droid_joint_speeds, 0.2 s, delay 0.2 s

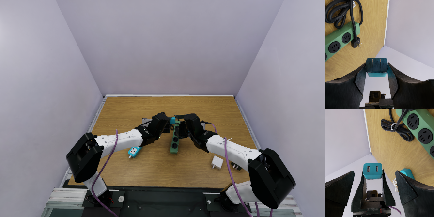R joints 35 82 48 2 16 107, 364 -69 173, 82 24 -51, -53 -2 -85, 81. L joints -48 97 64 -1 -28 -115, 376 -23 169, 84 -21 -50, 51 -1 86, 40. Camera -122 -21 828, 67 5 -74, 3 -100 -3

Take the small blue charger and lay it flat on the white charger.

[-0.01, 0.09, 0.05, 0.03, -0.02, 0.00, 0.00, 0.00, 0.00, 0.00, 0.00, 0.00, 0.00, 0.69]
